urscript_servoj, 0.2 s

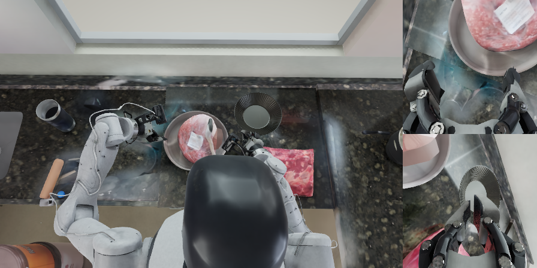R joints -84 -70 71 -131 -102 -35 61, 443 -140 164, 80 23 -55, 59 -45 67, 4. L joints 59 -46 -74 -101 33 -50 -64, 464 208 169, 34 -59 -73, -93 -34 -16, 94. Camera 68 30 1164, 35 1 -94, 1 -100 -1
servoj([-1.4597, -1.2132, 1.2476, -2.2829, -1.7750, -0.6074, 1.0620]) # right
rq_move(246) # right
servoj([1.0304, -0.7999, -1.2937, -1.7701, 0.5715, -0.8758, -1.1139]) # left
rq_move(56) # left

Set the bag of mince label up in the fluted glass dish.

servoj([-1.3584, -1.2381, 1.0307, -2.1908, -1.9070, -0.6573, 1.1197]) # right
rq_move(255) # right
servoj([0.8299, -0.7941, -1.0153, -1.6263, 0.6501, -1.0055, -0.9500]) # left
rq_move(57) # left
